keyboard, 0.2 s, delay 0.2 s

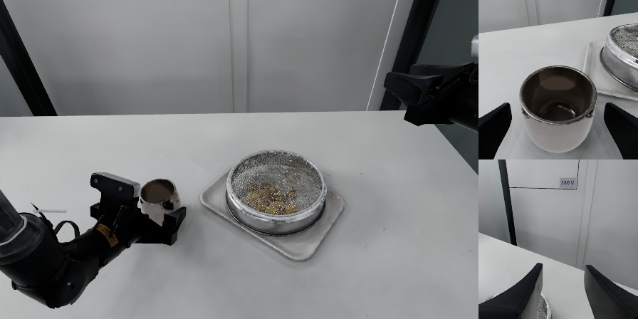R 229 192 397, -49 5 87, 87 1 49, 40. L -166 439 386, 34 39 86, 93 1 -37, 99. Camera 488, -1 65 76, 100 2 0

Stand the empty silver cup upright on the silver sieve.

L> d2 f2 w4
